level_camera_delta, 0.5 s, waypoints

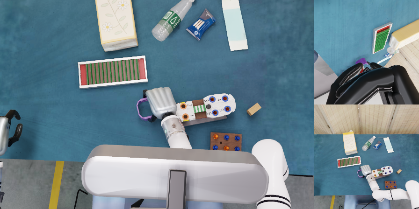R -32 1055 187, -63 76 -16, -23 1 97, 71, tips -28 90 128, -41 146 140, -43 79 92, -54 79 74, -68 84 61. L -414 931 125, 62 67 40, -6 -47 88, 13, tips 28 99 112, 53 113 132, 49 78 87, 63 78 74, 72 83 55. Camera 1117, 0 98 19, 100 0 0

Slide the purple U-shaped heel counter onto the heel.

R535448477501504499479t500499500 L500500500500500500505t500500499r500500500
